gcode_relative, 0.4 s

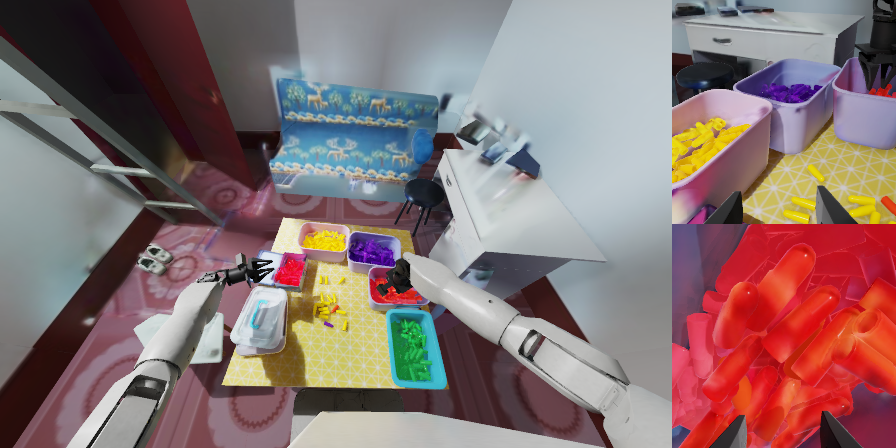R 525 -196 111, -1 0 -100, 87 50 -1, 34. L 554 317 254, 37 -92 -9, -93 -37 -1, 34. Base. Camera 159 61 1003, 63 0 -78, 0 -100 0

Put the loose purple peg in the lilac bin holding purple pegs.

T1 G91 G1 X-14.5 Y34.2 Z84.3 A3.7 B-1.0 C-7.3 S36.1
T2 G91 G1 X0.0 Y0.0 Z0.0 A0.0 B0.0 C0.0 S35.0
